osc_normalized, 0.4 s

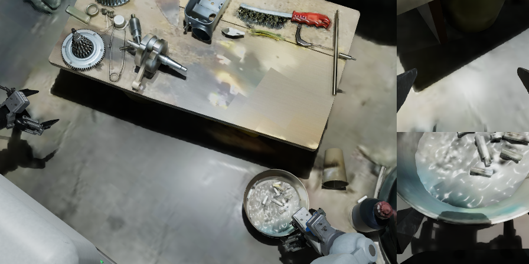R 416 -424 45, 9 41 -91, 98 -21 0, 101. L 274 306 196, 71 -22 -67, -29 -96 0, 101. Camera 155 -278 1476, 22 16 -96, 58 -82 0

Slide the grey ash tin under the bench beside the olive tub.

[-0.053, 0.282, 0.000, 0.037, -0.003, 0.023, -1.00, 0.000, 0.000, 0.000, 0.000, 0.000, 0.000, -1.00]
